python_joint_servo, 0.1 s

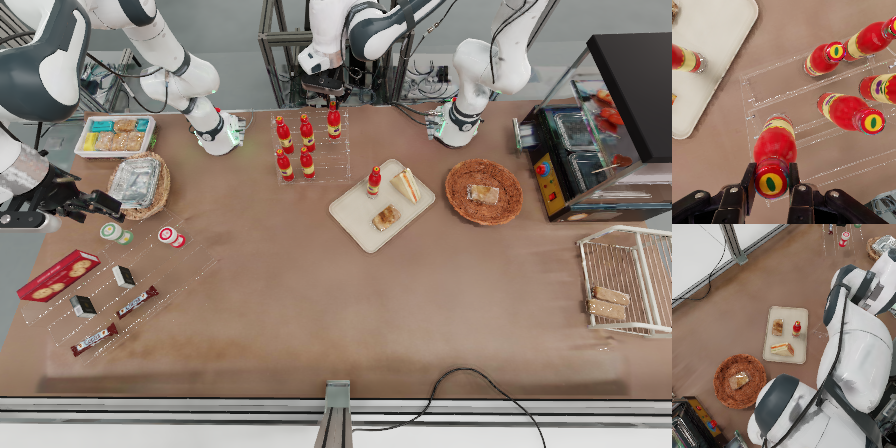R joints -40 -4 -38 -118 -3 115 -60, 100 -525 313, 0 1 -100, -30 -95 -1, 29. Camera 843 -492 1067, -37 -3 -93, 0 100 -3
arm.servo_j([-0.701, -0.071, -0.665, -2.063, -0.054, 2.006, -1.049])
arm.gripper.move(0.029)

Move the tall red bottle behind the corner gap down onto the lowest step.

arm.servo_j([-0.695, -0.057, -0.659, -2.053, -0.045, 2.008, -1.041])
arm.gripper.move(0.000)
